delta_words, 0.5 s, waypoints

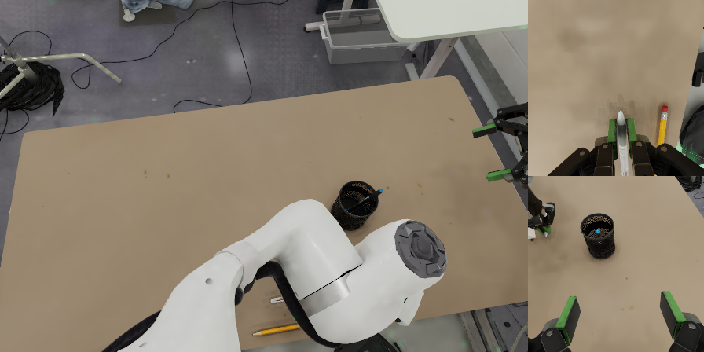R 395 550 306, -79 61 2, 2 -1 100, 82. L 133 723 88, -13 99 -2, 16 1 -99, 10. Camera 752, 0 90 43, 100 0 0

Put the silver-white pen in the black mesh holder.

R right 0 L right 19 up 110 away 47 tipaway 4 tipright 28 close 10
